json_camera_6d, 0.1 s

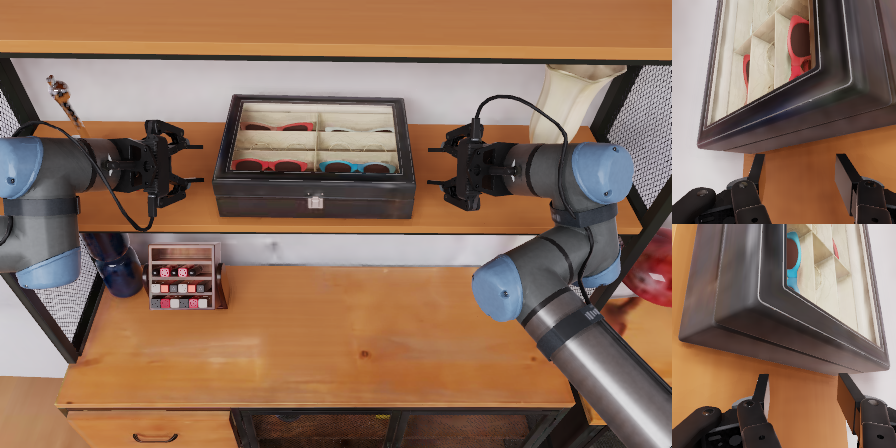R 172 -100 906, -55 -12 83, 1 -99 -14, 49. L -242 -104 903, 53 -11 84, -1 99 14, 51. Camera 1173, 2 -67 -74
{"right": {"position": [0.172, -0.100, 0.906], "rotation": [-0.836, 0.070, -0.545, 0.006, -0.991, -0.136], "gripper": 0.049}, "left": {"position": [-0.242, -0.104, 0.903], "rotation": [0.850, 0.080, -0.520, -0.009, 0.991, 0.136], "gripper": 0.051}}

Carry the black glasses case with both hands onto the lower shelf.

{"right": {"position": [0.182, -0.055, 0.862], "rotation": [-0.834, 0.067, -0.547, 0.008, -0.991, -0.134], "gripper": 0.087}, "left": {"position": [-0.252, -0.058, 0.859], "rotation": [0.851, 0.078, -0.519, -0.009, 0.991, 0.134], "gripper": 0.087}}
